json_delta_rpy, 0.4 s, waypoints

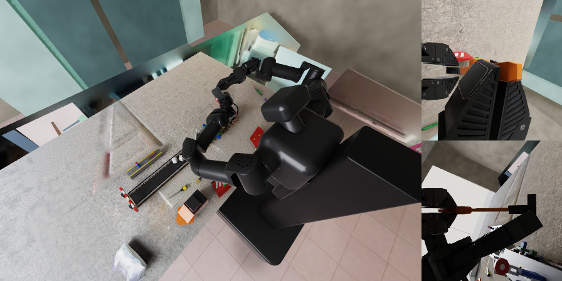R 498 -122 309, 28 93 -25, -91 18 -38, 6. L 517 -193 188, 65 -57 -50, -35 -81 47, 20. Camera -38 468 996, 38 -36 -85, -70 -71 -1

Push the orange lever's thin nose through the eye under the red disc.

{"right": {"position": {"x": 0.3, "y": -0.3, "z": 0.4}, "grip": 0.42}, "left": {"position": {"x": 0.6, "y": -0.1, "z": 0.0}, "grip": 0.00}}
